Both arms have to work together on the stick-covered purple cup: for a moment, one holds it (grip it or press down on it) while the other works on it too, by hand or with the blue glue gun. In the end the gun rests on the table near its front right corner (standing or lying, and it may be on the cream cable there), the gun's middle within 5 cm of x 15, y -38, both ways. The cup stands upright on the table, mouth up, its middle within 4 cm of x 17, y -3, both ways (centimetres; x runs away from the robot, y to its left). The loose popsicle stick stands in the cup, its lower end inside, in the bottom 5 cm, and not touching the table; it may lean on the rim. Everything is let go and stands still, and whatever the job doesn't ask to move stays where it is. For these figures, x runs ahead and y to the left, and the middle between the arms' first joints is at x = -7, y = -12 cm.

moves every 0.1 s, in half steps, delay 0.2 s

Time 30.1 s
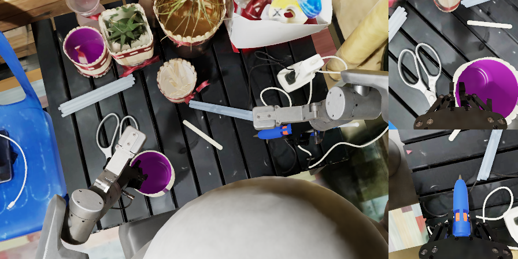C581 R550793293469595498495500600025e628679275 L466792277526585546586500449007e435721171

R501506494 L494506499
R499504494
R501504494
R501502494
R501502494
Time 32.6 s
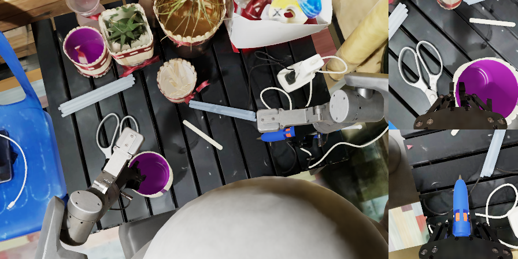C581 R552795292469595498494501600025e628679274 L465793276526585546587500450007e435720170

hold
R500500500500500500526 L500500500500500500524
R500500500500500500526 L500500500500500500524
R500500500500500500522 L500500500500500500518
R500500500500500500506
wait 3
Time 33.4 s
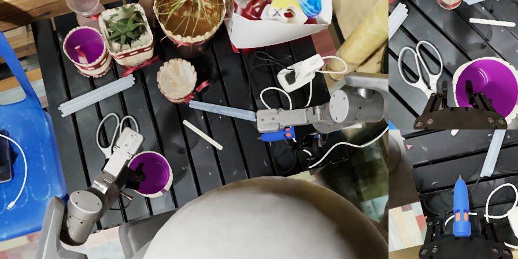C581 R552795292469595498494501600050e628679274 L465793276526585546587500450029e435720170

R484476501500504500500
R467450500500508500500
R464446508502506500500
R457480511502514500500 L494472489
R445508511500522498500 L488446478
R441518502498522498500 L484438475
R437520503498524500500 L470450472509494497500
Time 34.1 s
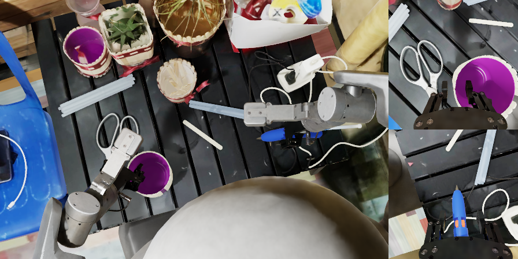C581 R543789293471596501507501600050e625681276 L464788275526585546587500450029e434718167

R433522502498526498500 L457458470515488495500
R443518500500520498500 L460474464511488494500
R439518499498520500500 L459480468513488494500
R437522503498526498500 L450480471517484493500
R441518502498522500500e453560488 L459488470513486494500
